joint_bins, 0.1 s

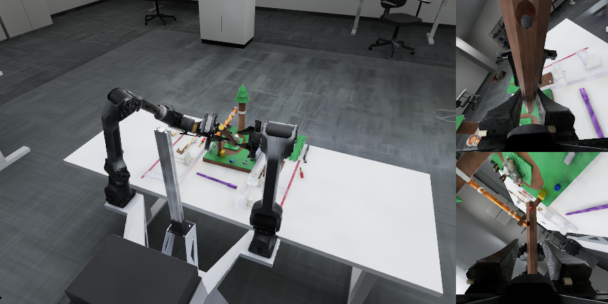R joints 5 104 -56 84 62 11, 342 -75 186, 16 93 -33, -79 -8 -60, 47. L joints -25 97 -49 68 -45 -8, 325 -24 198, 35 -87 -34, -79 -8 -61, 24. Camera -614 -423 926, 72 31 -62, 38 -92 -1

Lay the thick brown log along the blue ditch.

133 128 129 133 123 125 117 128 128 128 128 128 128 0
